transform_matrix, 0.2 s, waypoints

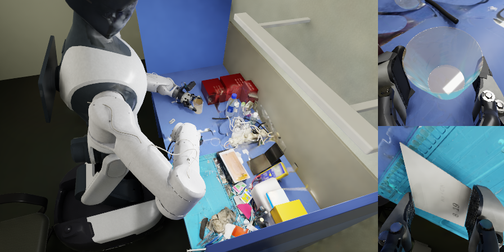R 243 -202 34, 1 1 -100, 67 -74 0, 58. L 420 177 41, 69 -69 -24, -71 -71 0, 68. Camera 116 -694 935, 17 62 -76, 96 -27 0
right matrix: 0.739 0.674 0.006 0.243 0.674 -0.739 0.007 -0.202 0.009 -0.001 -1.000 0.034; gripper: 0.058
left matrix: 0.168 -0.708 0.686 0.420 -0.172 -0.706 -0.687 0.177 0.971 -0.002 -0.241 0.041; gripper: 0.068

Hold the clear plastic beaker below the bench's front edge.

right matrix: 0.798 0.603 -0.003 0.201 0.603 -0.798 0.009 -0.254 0.003 -0.009 -1.000 0.031; gripper: 0.048
left matrix: 0.169 -0.708 0.685 0.420 -0.174 -0.706 -0.687 0.177 0.970 -0.003 -0.242 0.041; gripper: 0.050
